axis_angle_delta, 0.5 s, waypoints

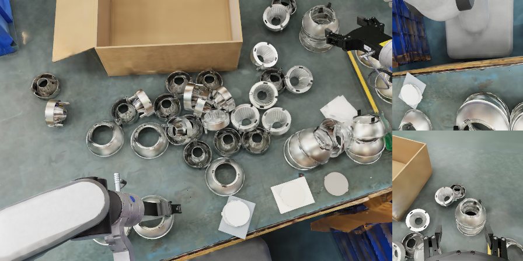R 567 -353 181, 80 17 -58, 23 -97 2, 69. L 263 87 75, 0 -35 -94, 0 94 -35, 8. Camera 174 32 874, 30 -5 -95, -16 -99 0

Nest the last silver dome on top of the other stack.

left position: 0.0 0.0 -0.1; rotation: -0.04 -0.95 -0.30 0.2; gripper: 2.8
